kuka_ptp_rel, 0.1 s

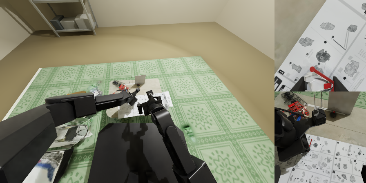R joints 17 1 26 -118 7 -2 51, 413 -31 188, 73 29 -62, 37 -93 0, 99. L joints 38 -26 -88 81 52 16 -42, 491 56 22, 25 -28 -93, -74 -68 1, 33. Torso joints 276. Base. Camera 218 26 645, 50 0 -86, -1 -100 0

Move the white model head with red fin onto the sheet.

L: PTP_REL {A1 0.00, A2 -0.14, A3 -0.05, A4 0.13, A5 -0.07, A6 0.00, A7 0.02}
L: GRIP(15.6)
